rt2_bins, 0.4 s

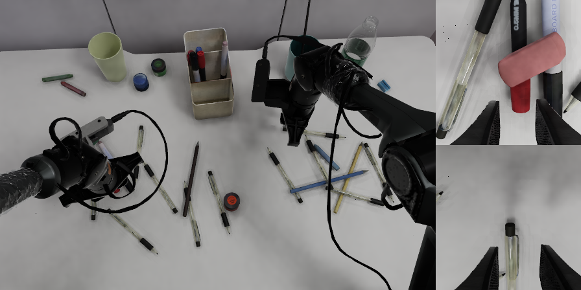R 402 -169 58, 9 3 -100, 98 -19 8, 25. L 274 207 42, 14 4 -99, 50 -86 3, 24. Camera 18 0 838, 39 -2 -92, -4 -100 0

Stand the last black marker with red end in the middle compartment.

0 128 128 128 128 128 128 191 129 129 116 131 135 130 193
